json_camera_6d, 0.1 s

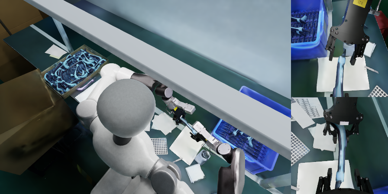R 294 199 973, -29 -22 93, 71 -70 6, 50. L 228 145 1023, 52 69 50, -63 70 -32, 24. Camera 1165, 0 -56 -83
{"right": {"position": [0.294, 0.199, 0.973], "rotation": [-0.644, -0.676, -0.359, 0.707, -0.705, 0.059], "gripper": 0.050}, "left": {"position": [0.228, 0.145, 1.023], "rotation": [0.576, 0.155, -0.803, -0.634, 0.704, -0.320], "gripper": 0.024}}

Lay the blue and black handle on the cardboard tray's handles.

{"right": {"position": [0.295, 0.201, 0.961], "rotation": [-0.644, -0.675, -0.360, 0.705, -0.706, 0.061], "gripper": 0.050}, "left": {"position": [0.228, 0.145, 1.023], "rotation": [0.576, 0.155, -0.803, -0.634, 0.704, -0.319], "gripper": 0.000}}
